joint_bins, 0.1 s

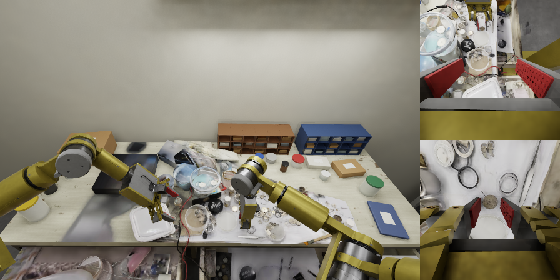R joints -62 106 -142 67 13 -96 -37, 460 -132 15, 1 1 -100, -100 -1 -1, 36. L joints -124 -68 145 -111 -57 78 25, 418 121 188, 0 -57 -82, -100 0 0, 83. Torso joints 268. Base. Camera 58 -2 808, 75 1 -66, 1 -100 0

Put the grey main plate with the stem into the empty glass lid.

128 127 126 128 129 129 129 116 128 128 128 128 128 128 128 255 128 128 128 128
